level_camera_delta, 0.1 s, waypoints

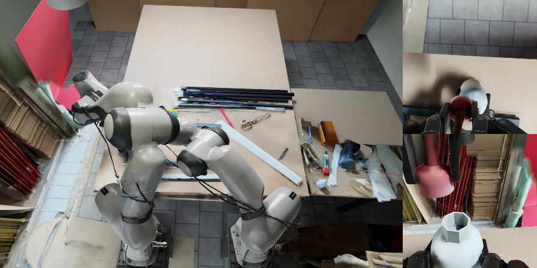R -447 1117 657, -89 44 14, 16 0 99, 53. L -461 1022 641, 0 100 -1, -3 1 100, 30. Camera 1169, 2 87 50, 100 -3 0

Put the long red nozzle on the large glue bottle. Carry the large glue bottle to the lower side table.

R500500500499501500460 L503502503501499500470
